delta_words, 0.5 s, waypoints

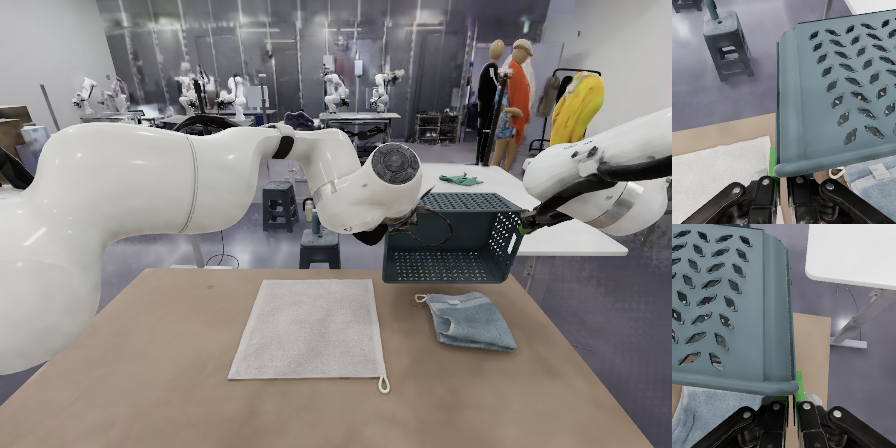R 463 339 686, -4 78 63, 99 -3 11, 3. L 127 339 703, 12 66 74, 98 2 -17, 4. Camera 582, 0 43 90, 100 0 0

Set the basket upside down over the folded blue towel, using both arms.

R right 27 down 17 away 3 tipaway 7 close 3 L right 28 down 15 away 5 tipaway 6 close 4
